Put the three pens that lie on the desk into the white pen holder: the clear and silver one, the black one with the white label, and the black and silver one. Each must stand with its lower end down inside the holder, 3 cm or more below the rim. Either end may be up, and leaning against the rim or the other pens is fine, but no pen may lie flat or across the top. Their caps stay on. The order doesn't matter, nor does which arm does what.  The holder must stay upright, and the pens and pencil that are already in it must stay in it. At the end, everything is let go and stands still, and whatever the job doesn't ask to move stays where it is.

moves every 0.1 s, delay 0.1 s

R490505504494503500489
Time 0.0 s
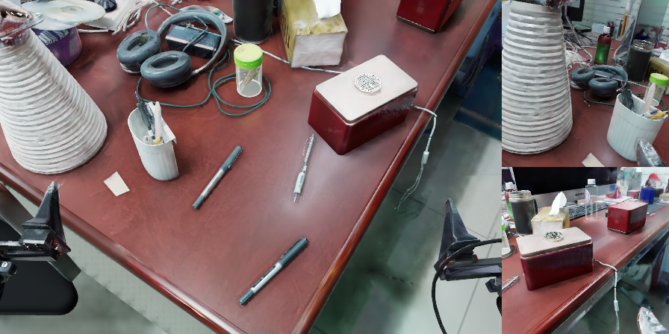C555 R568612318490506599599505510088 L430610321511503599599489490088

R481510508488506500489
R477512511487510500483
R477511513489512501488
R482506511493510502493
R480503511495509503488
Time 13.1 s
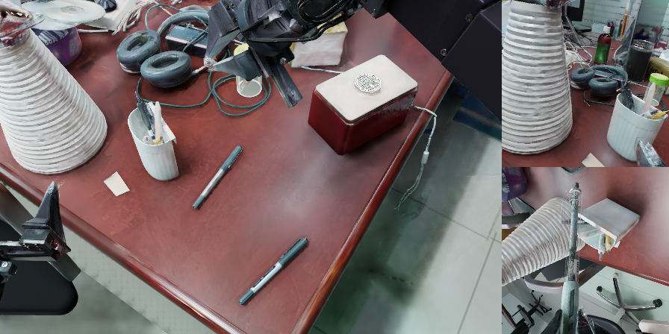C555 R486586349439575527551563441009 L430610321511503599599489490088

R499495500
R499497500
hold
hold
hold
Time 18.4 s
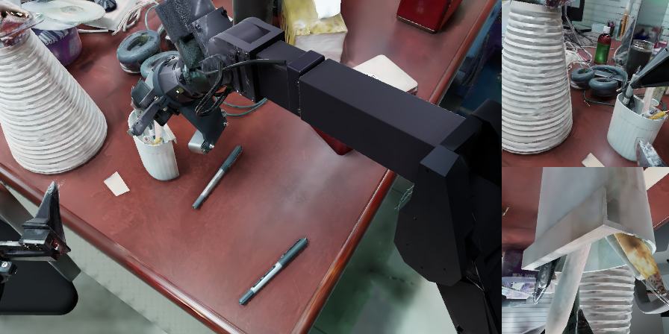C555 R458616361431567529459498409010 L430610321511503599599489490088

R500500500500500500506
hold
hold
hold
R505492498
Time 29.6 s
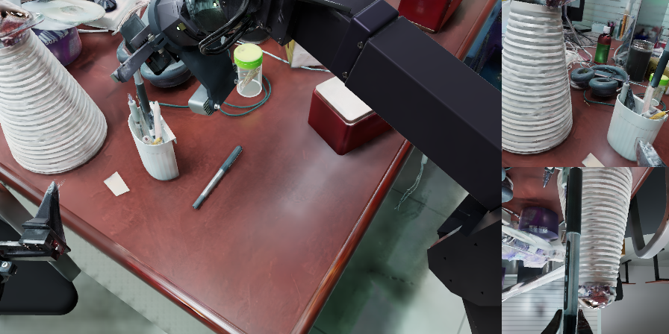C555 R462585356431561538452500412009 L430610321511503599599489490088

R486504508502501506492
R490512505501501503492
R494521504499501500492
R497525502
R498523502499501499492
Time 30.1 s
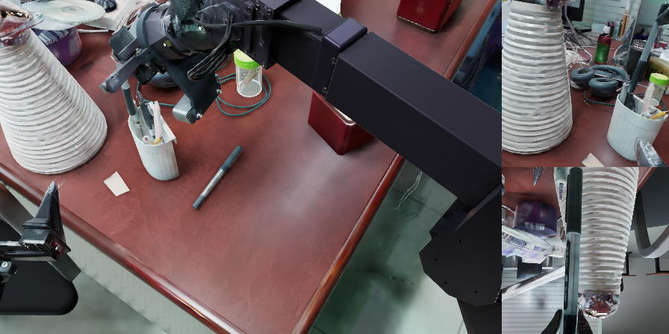C555 R458593358429560538452499412009 L430610321511503599599489490088

R498522502499501498492
R498520503
R497524503499501498492
R498526502
R499517502
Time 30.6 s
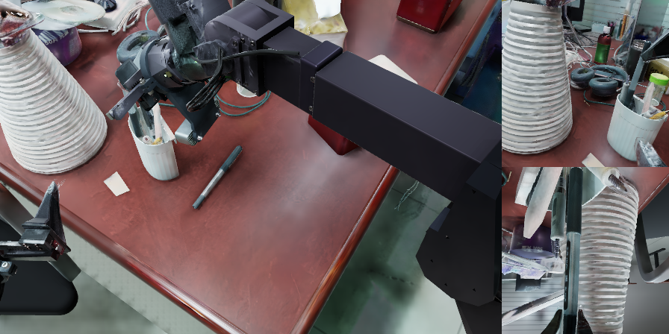C555 R457605358431563537452498412009 L430610321511503599599489490088

R499514502500501499492
R499511503
R499513502500501498492
R499512501
R500508501
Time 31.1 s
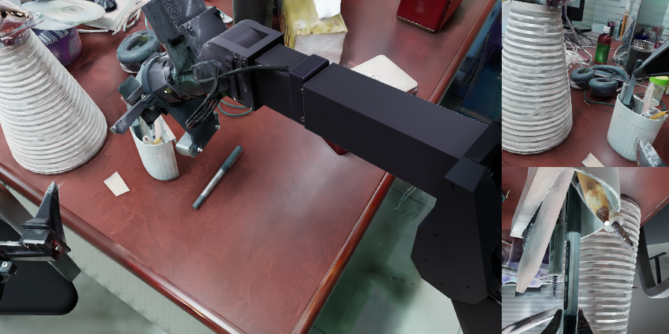C555 R456611358432564536452499412009 L430610321511503599599489490088

R500506501
R500508501500501499492
R500509502
R500510501
R501507500
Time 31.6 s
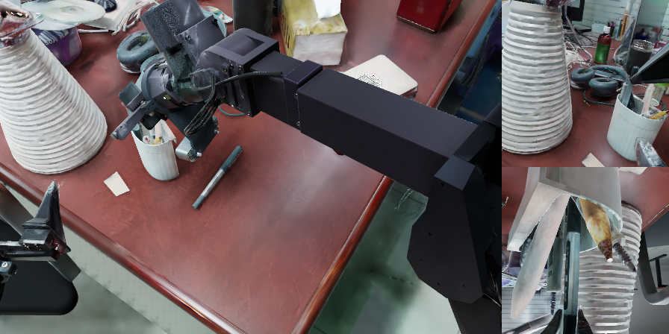C555 R456613359433564537452499412009 L430610321511503599599489490088

R501504500
R501502501
hold
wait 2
R501501501499501499514
R501501500499500499509
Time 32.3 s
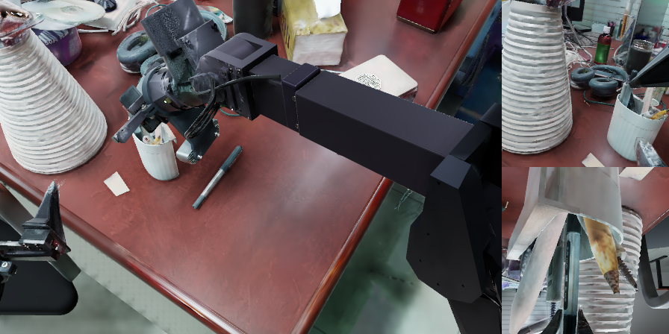C555 R456614359433565537451499413010 L430610321511503599599489490088

R501501500499500499506
R500499500
hold
hold
R505493497
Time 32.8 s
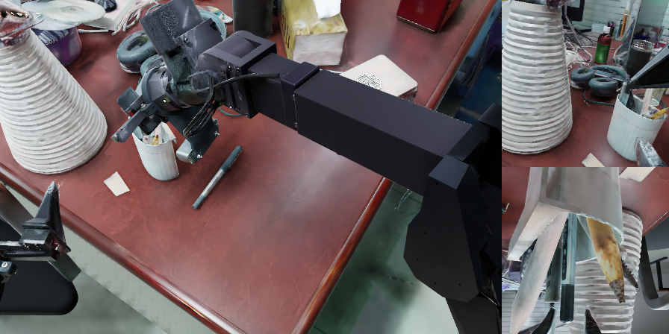C555 R456614359434565536451499413018 L430610321511503599599489490088

R510486495
R516471491
R518459489
R519466489503496494500
R519477489506491487500
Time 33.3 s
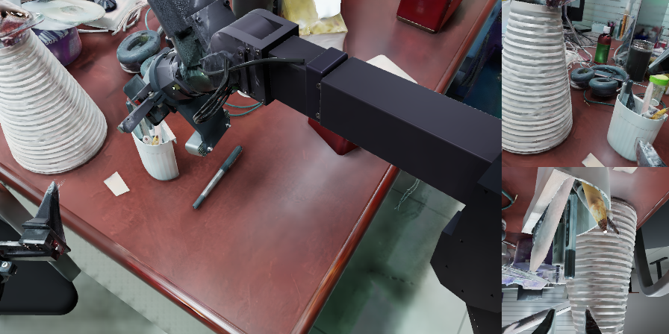C555 R462603356435566537452501412018 L430610321511503599599489490088

R519493489507489482500
R519502489507489481500
R517510491507489480505
R516514491507489480505
R515516492508489480505
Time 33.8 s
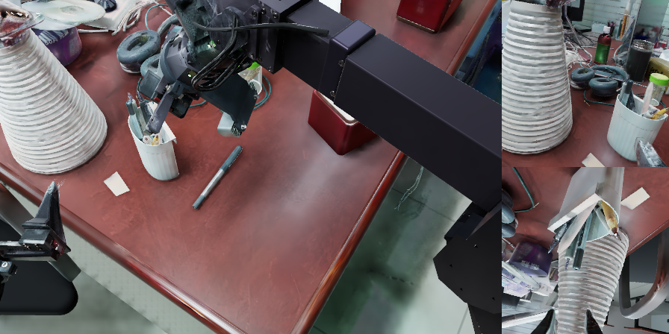C555 R469602352449579534470521407021 L430610321511503599599489490088

R514517492508488480500
R513518493508488480500
R513521493507489480500
R511522493508489480500
R510522493508489480500
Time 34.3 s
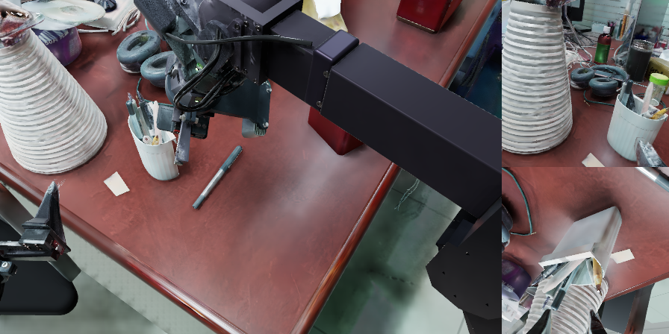C555 R474610348467587537495537407023 L430610321511503599599489490088

R509521493508489480500
R509521493508489480500
R508521493508489480500
R507521493508489480500
R505520493508489480500
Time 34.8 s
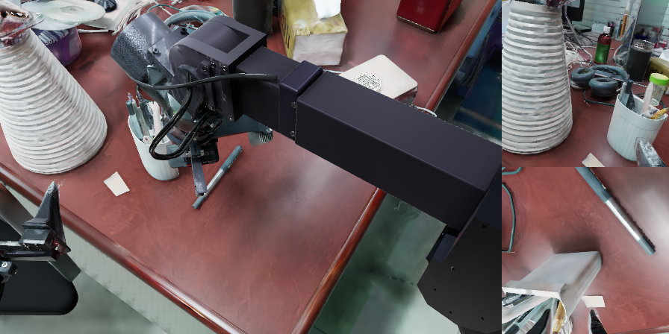C555 R477619344485589542523545414023 L430610321511503599599489490088

R504519493508489480500
R504519492508489480500
R504519492508489480500
R503519492509490480500
R503519493509490480500
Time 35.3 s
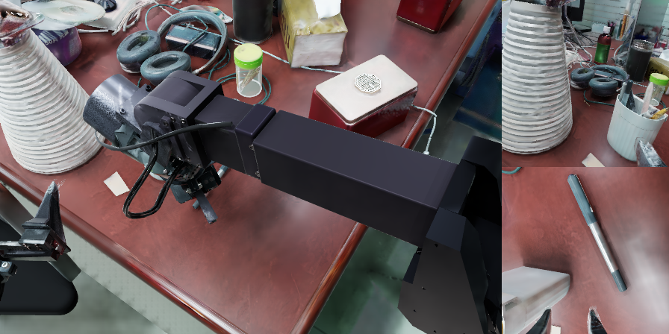C555 R477629339504585552553542426023 L430610321511503599599489490088

R503519493509490480500
R503519494509490480500
R503511497506493487500
R503510499505494488500
R502509501506494488500
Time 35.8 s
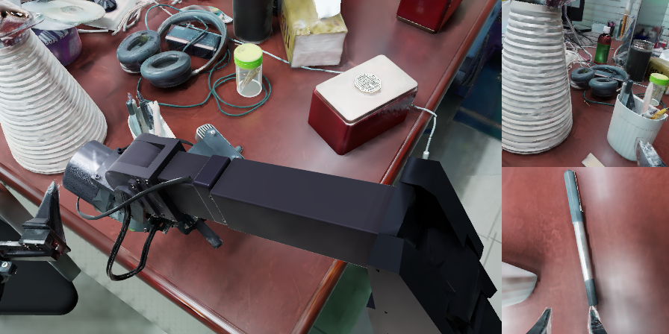C555 R477636336514579560569536437023 L430610321511503599599489490088

R504512501506494487500
R502508499504495491500
R502505500504496492500
R503505502505497492500
R503507502505496490500
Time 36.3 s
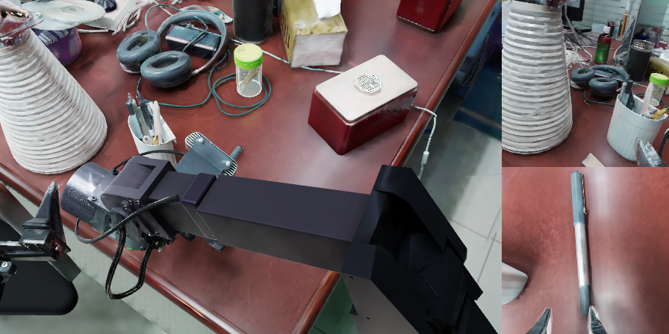C555 R477640336519573565577530444023 L430610321511503599599489490088

R503507501504496490500
R503506501504496491500
R503504501503497493500
R502501501503498495500
R503499501502499497500
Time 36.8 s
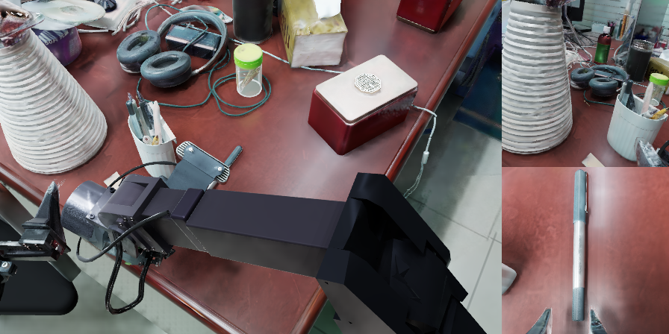C555 R477643336522570568583524449023 L430610321511503599599489490088

R503499501502500498500
R503499501
R503498501
R502499501
hold
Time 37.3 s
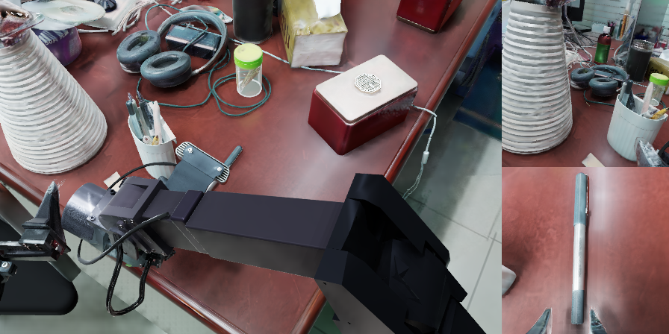C555 R477643337523568569583524449023 L430610321511503599599489490088

hold
hold
hold
R502501503
R503502506500501499500
R503506508
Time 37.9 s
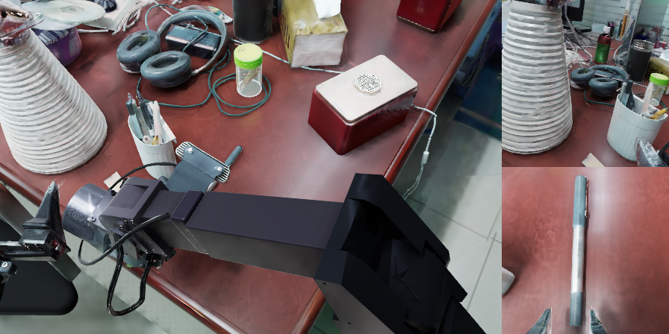C555 R478643337523568570583523450023 L430610321511503599599489490088

R503510509
R502511507
R501510505
R500506503500500500476
R499504501500500500476
